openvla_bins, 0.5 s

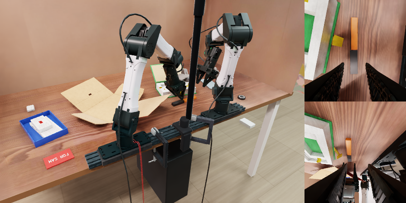R 258 -97 1105, -38 91 19, 58 39 -71, 42. L 139 -31 1095, 32 75 58, 51 38 -77, 48. Camera 565, 0 -87 -49

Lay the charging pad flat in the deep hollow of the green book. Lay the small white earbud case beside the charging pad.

184 128 134 151 119 98 157 108 94 107 128 121 123 140
